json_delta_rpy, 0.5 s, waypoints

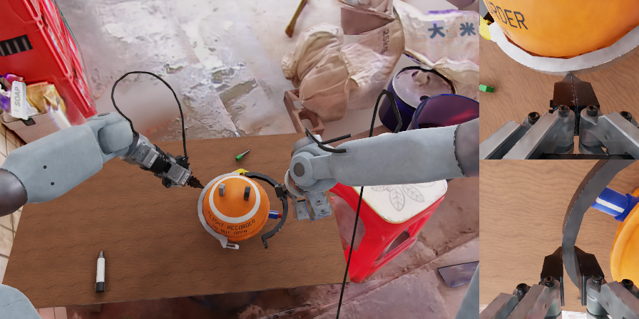R 453 -120 555, 24 6 -97, -23 97 1, 11. L 499 109 547, -13 -63 -77, -77 55 -32, 0. Camera 103 31 1381, 50 -4 -87, -8 -100 0

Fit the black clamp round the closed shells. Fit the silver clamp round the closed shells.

{"right": {"position": {"x": -23.1, "y": 23.6, "z": 0.0}, "rotation": {"roll": -0.5, "pitch": 0.2, "yaw": -11.5}, "grip": 0.00}, "left": {"rotation": {"roll": 0.1, "pitch": 0.0, "yaw": 0.0}}}
